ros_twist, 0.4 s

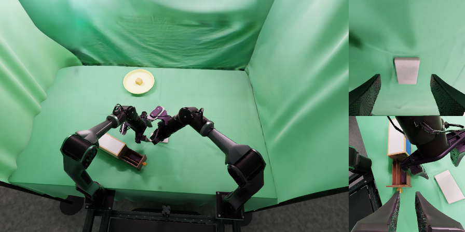R 221 48 194, -7 61 -79, 84 -39 -38, 22. L 290 99 58, -3 -41 -91, 100 -5 -1, 75. Camera -129 -48 1019, 48 2 -88, 7 -100 1

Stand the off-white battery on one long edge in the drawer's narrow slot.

right_twist: {linear: {x: 0.000, y: 0.000, z: 0.000}, angular: {x: 0.00, y: 0.00, z: 0.00}}
right_gripper: {position: 0.024}
left_twist: {linear: {x: 0.000, y: -0.008, z: -0.027}, angular: {x: 0.01, y: -0.02, z: 0.02}}
left_gripper: {position: 0.075}
